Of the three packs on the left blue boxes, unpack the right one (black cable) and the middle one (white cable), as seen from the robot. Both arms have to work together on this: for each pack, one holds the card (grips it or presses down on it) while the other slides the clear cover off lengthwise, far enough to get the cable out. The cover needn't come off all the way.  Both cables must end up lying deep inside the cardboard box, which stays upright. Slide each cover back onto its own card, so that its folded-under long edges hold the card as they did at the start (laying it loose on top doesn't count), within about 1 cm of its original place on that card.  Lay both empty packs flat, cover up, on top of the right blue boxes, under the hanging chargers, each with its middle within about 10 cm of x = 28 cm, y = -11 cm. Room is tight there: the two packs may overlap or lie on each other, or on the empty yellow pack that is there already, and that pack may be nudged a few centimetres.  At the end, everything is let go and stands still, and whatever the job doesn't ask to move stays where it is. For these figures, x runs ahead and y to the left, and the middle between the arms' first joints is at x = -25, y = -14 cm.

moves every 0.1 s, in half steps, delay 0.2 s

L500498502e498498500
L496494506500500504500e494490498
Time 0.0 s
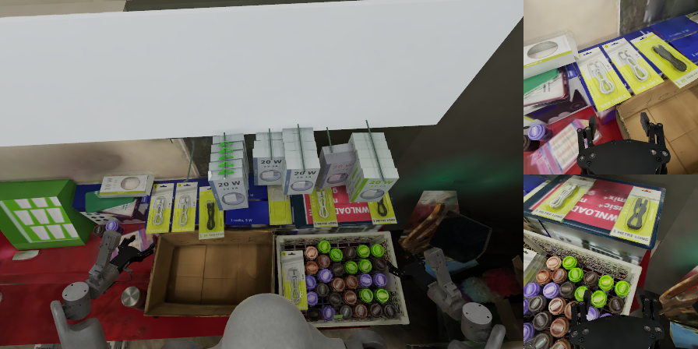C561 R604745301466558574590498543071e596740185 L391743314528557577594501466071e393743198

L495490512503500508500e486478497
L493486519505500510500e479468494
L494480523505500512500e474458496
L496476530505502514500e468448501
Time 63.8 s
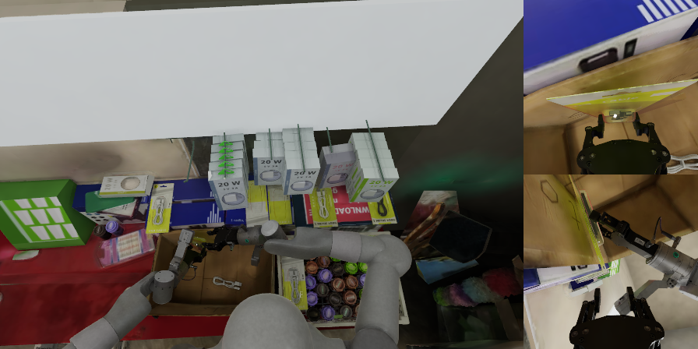C561 R443748318412547510476475406041e580717296 L428785320517573566597501474045e373702220

R492508503510500497500
R492506503510498499500
R494506502508498499500
R496506502506500500500
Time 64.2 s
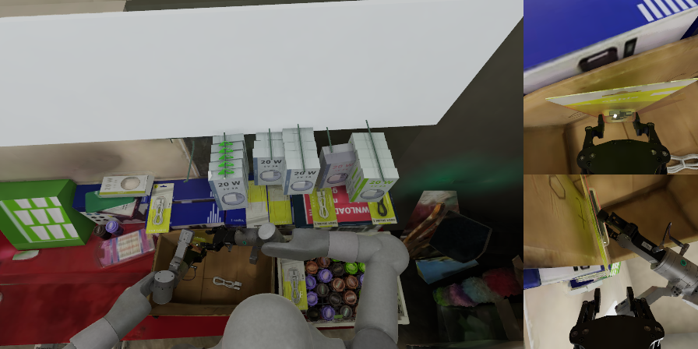C561 R441750319413548513476482405041e578717297 L428785320517573566596501474045e373702220

R496504502506500500500
R496506500506498500500
R496506500508498499500
R496506502508500497500
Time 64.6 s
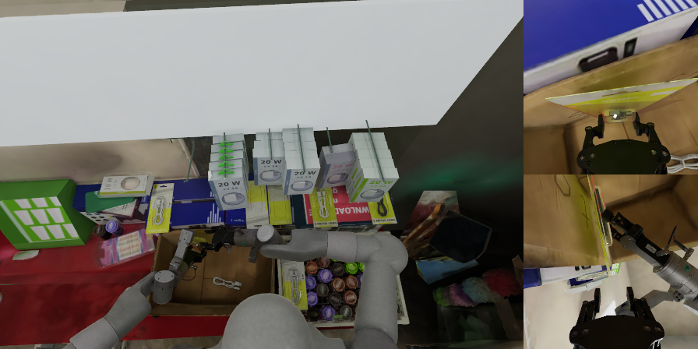C561 R441751319413547515476486404041e577717297 L428785320517573566596501474045e373702220

R498506500506500498500
R498506498506498500500
R498506498506498500500
R496506498506498500500
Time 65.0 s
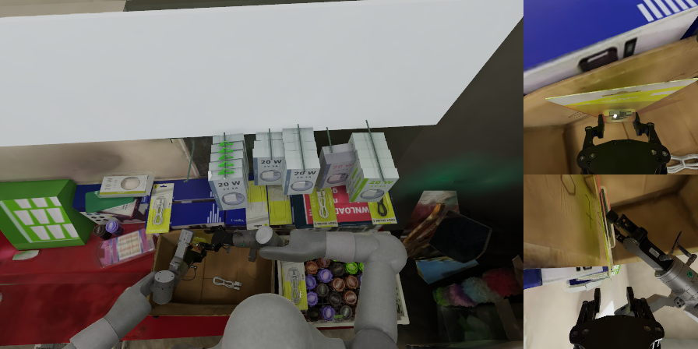C561 R440752320414547517477491403041e577717297 L428785320517573566596501474045e373702220

R496506498508498499500
R496506500508498499500
R496506500506500500500
R498504500504500500500
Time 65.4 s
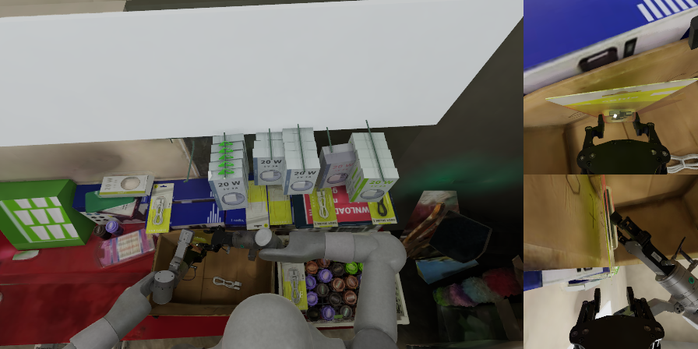C561 R439753320413547518478496403041e576717298 L428785320517573566596501474045e373702220

hold
hold
hold
hold
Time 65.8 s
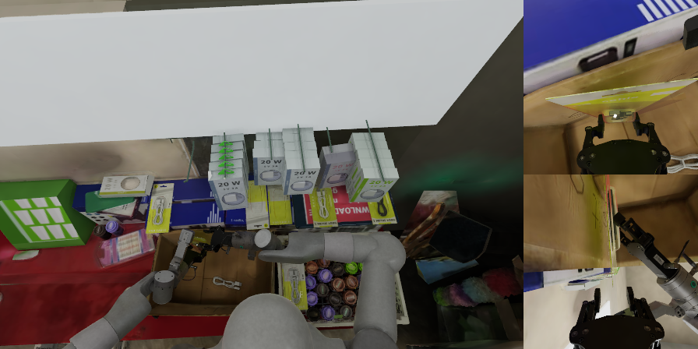C561 R439753320414546519478499402041e576717298 L428785320517573566596501474045e373702220

R496504498502498498478
R492506501502498498478
R490508503502500500484
R492508505
R492510503
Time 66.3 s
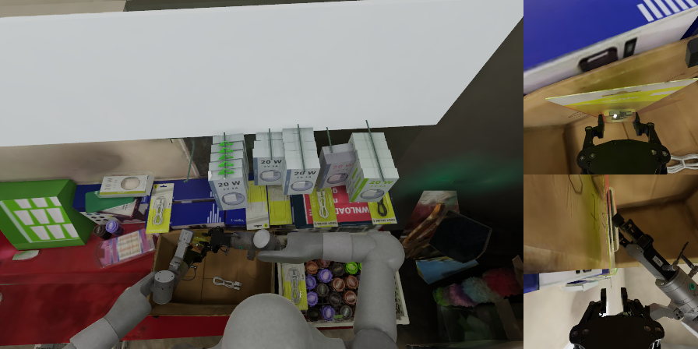C561 R438754320414547519479500402021e575717298 L428785320517573566596501474045e373702220

R494508504
R494508502
R494508504
R494508502502500498500
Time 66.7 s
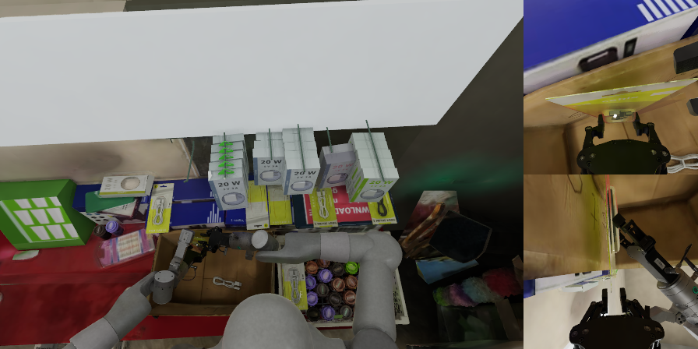C561 R437755320413546519479501402019e574717298 L428785320517573566596501474045e373702220

R496508502
R496506502
R496506506
R496506504
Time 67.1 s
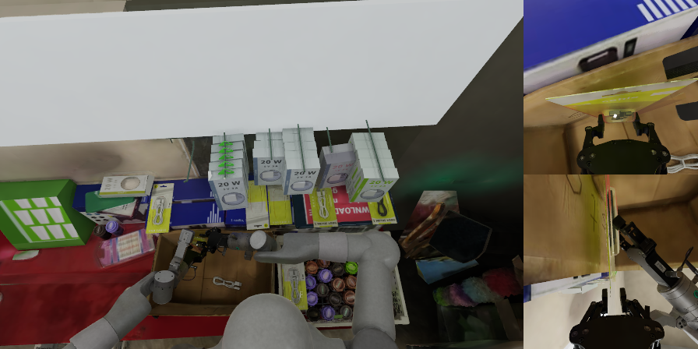C561 R435756320414547519479502402019e572718299 L428785320517573566596501474045e373702220

R496506504
R496506502
R496506502
R494506502502500500500
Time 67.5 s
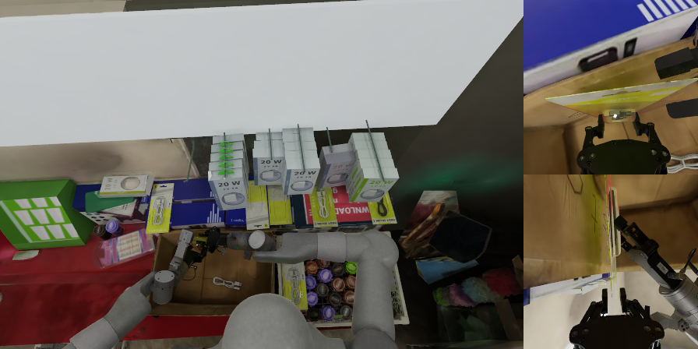C561 R435757320414547519479502402019e571718299 L428785320517573566596501474045e373702220

R496506504
R498506502
R500504502
hold
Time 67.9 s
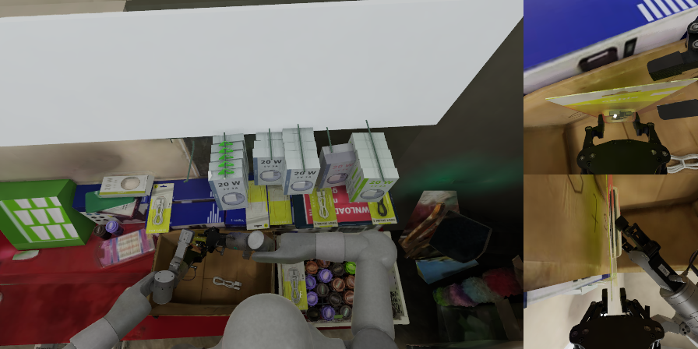C561 R434757321414547520479503402019e570718299 L428785320517573566596501474045e373702220

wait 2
R500504502
R498506502
R498506502
R498506502
R498506502
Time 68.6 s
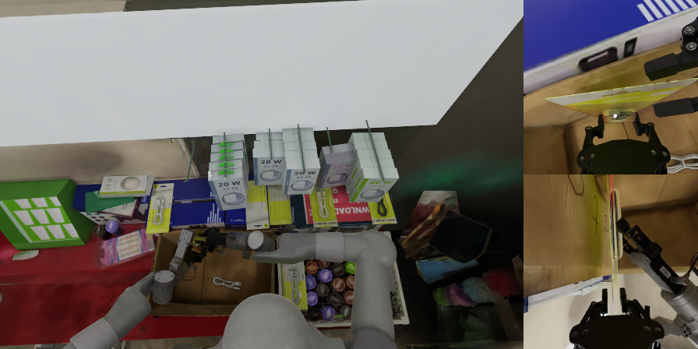C561 R434758321414547520479503402019e570718299 L428785320517573566596501474045e373702220

R498506502
R498504502
hold
hold
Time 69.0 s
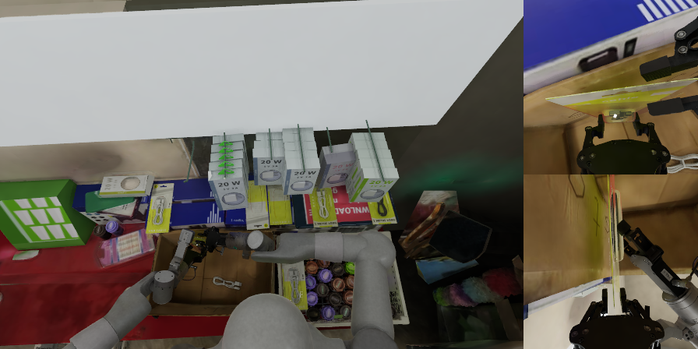C561 R433759322414547520479503402019e570719299 L428785320517573566596501474045e373702220

hold
R500500500500498500482
R500500500500500500482
R500500502500500500490
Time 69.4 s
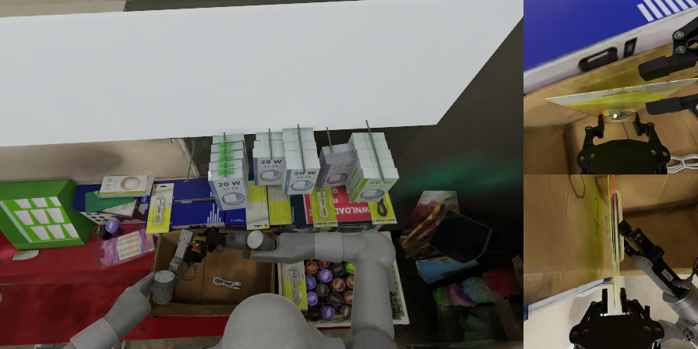C561 R433759322414547520479503402019e570719299 L428785320517573566596501474045e373702220

hold
hold
hold
hold
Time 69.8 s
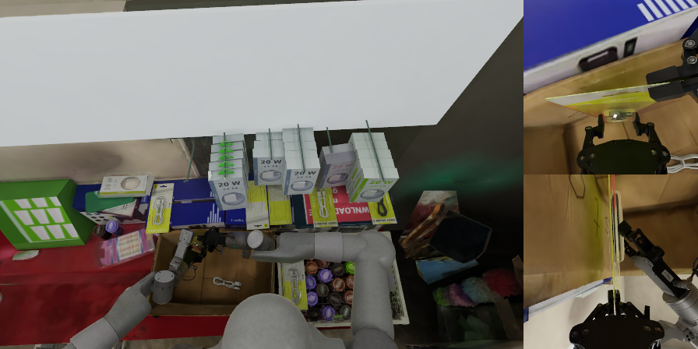C561 R433760322414547519479503402002e570719299 L428785320517573566596501474045e373702220

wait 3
R508490497492508503500 L505496494498506500500
R516482497486514503500 L511490487498514500500
R516480499486514505500 L511484491498512500500
R516480499486514505500 L509484491498512498500
R520482498484516505500 L513484489498516498500
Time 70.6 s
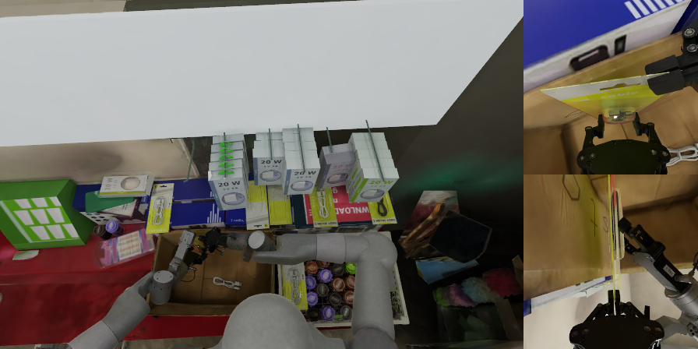C561 R435758321414547521475498403001e571719298 L430785318520574564595501469045e373703218

R516482499486514505500 L509486491498512500500
R518488499486514505500 L507492489498512500500
R518494499487516507500 L507496487498514500500
R516496499487514507500 L505500490498512500500
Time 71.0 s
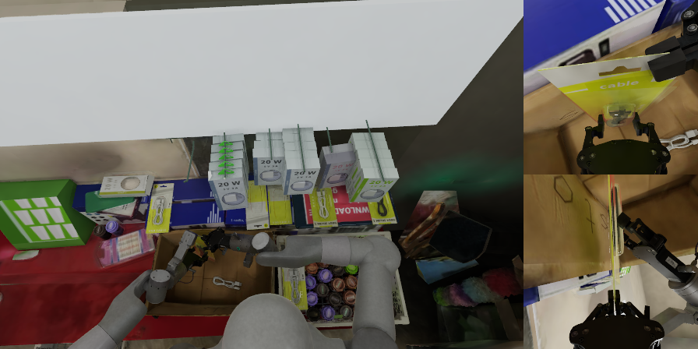C561 R438755321415547525465486408001e574722297 L432782315527575560591500459045e374704214

R516498501489512507500 L505502490498512500500
R516496501489512507500 L503504490496512500500
R514498499488512505500 L503504490496510500500
R512498499490510505500 L499502492498508502500
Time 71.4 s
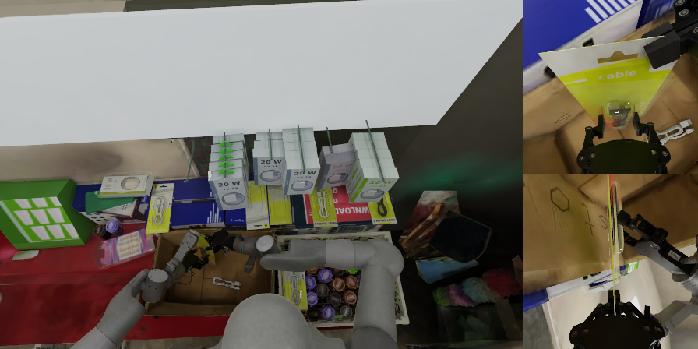C561 R441754320416546529457476413001e577725295 L434782313533576556587499450045e374705212

R510498499492510505500 L499502492498508502500
R510500499492510505500 L500502494498508500500
R510500501492508505500 L500502494498506500500
R510500501492508505500 L500502494498506500500
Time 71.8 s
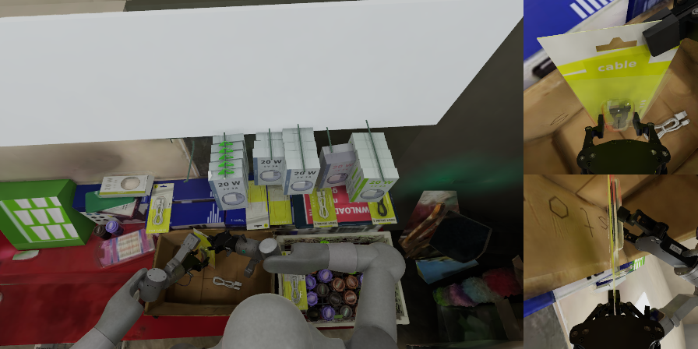C561 R443754320417545531453470417001e579727293 L434783311536577553584499445045e374705211

R510498501494508504500 L500502496
R508500499496506504500 L500502496498504502500
R506500500496504502500 L500502496
R506500502496504502500 L500502498500504500500
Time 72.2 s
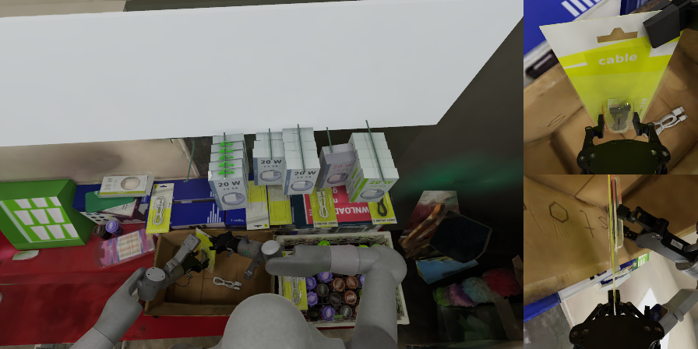C561 R445754320417544534449465421001e580729292 L434783310538578550581498441045e374705211

R506500502496506502500 L500502498500506500500
R508502499494506504500 L500502498498506500500
R508502501494506504500 L500502498
R508502501494506504500 L500502496500504502500
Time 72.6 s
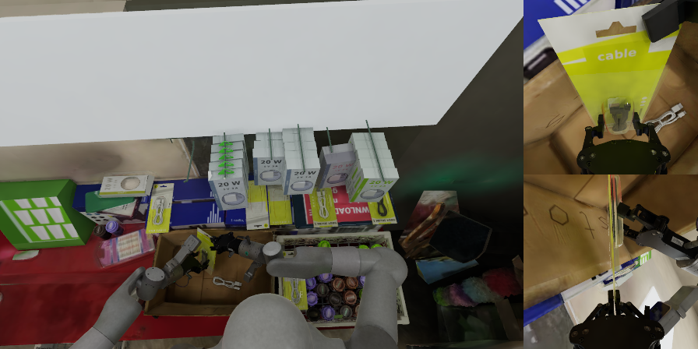C561 R446755320417544535448462424001e581730291 L435783309539578548579498439045e374705211

R506500500496506502500 L500502496500506502500
R506500500496506502500 L500500496498506500500
R506500500496506504500 L500500498
R508502501496506504500 L500502498498504500500
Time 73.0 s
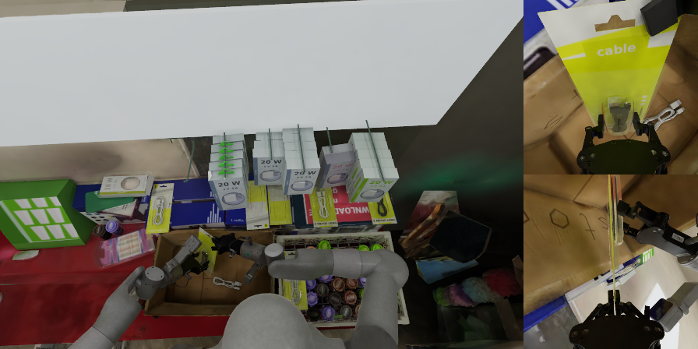C561 R447755319417543536446459427001e582732290 L435784309540579547577498436045e374705211

R506500502
hold
hold
hold
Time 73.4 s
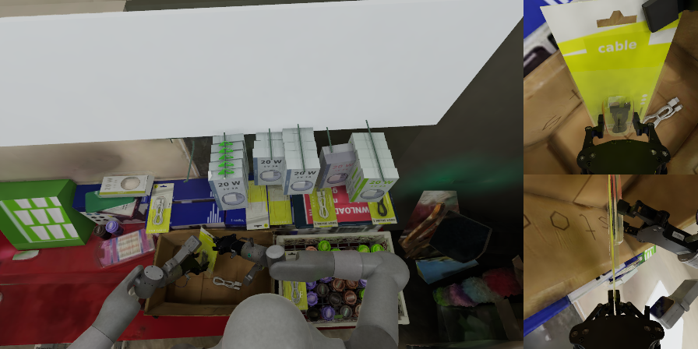C561 R448755319418542538445456429002e583733289 L435784308542579544575497434045e374705212

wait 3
R510496501494504502500 L501502492500504502500
R520490500491506507500 L503504486498506502500
R526484502491508509500 L504506480496506500500
R518490501494506504500 L503504486
R518492501493506507500 L503504484496504500500
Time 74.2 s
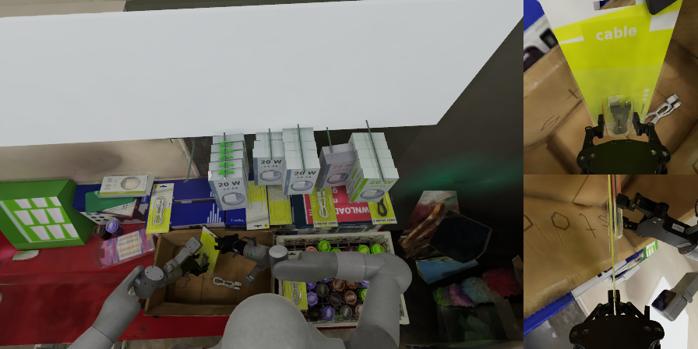C561 R450754320418542538444452432002e585733288 L435784307542580543574498432045e374705212

R522492500491508509500 L502506480494506500500
R526490502491508509500 L502506480496508500500
R524490502491508509500 L498508480496506502500
R524494502491506509500 L497508482496506502500
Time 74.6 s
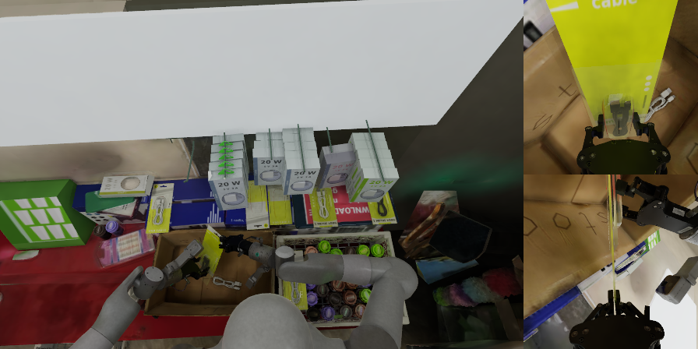C561 R455752320418540540443445439002e590734285 L435785303543581539570496429045e375705211

R522496498493506509500 L497506482496506500500
R518496501495506506500 L497504484e503510488
R516498499495506506500 L495506486498502500500
R516500501495504506500 L497504488498504500500
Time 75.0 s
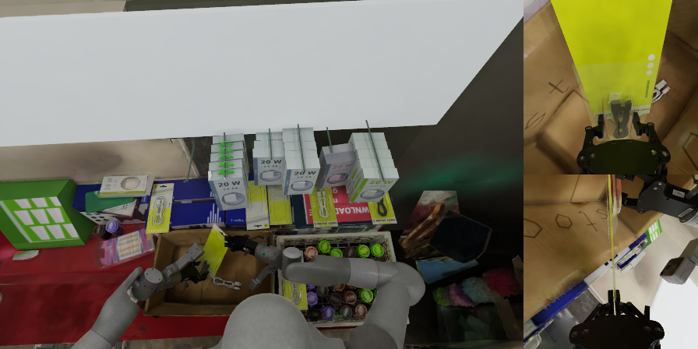C561 R460751320417537542444438445002e594735281 L435787300544583535567496426045e375705209

R514500501494504504500 L497504488496504500500
R512498503494504504500 L495504490
R512498501496504504500 L495506490498502502500
R512500499496504504500 L495504492
